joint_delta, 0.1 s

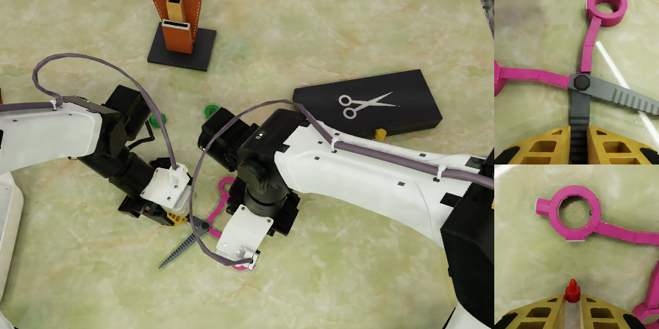R joints 50 108 73 -55 -3 -104, 213 -42 40, -5 4 -100, 45 89 1, 9. L joints -24 112 59 -41 45 95, 235 81 15, -31 -63 -71, -90 44 0, 12. Camera 2 3 707, 42 -4 -91, -2 -100 4

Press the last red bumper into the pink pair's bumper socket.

R506501502485484500491 L500500500500500500488
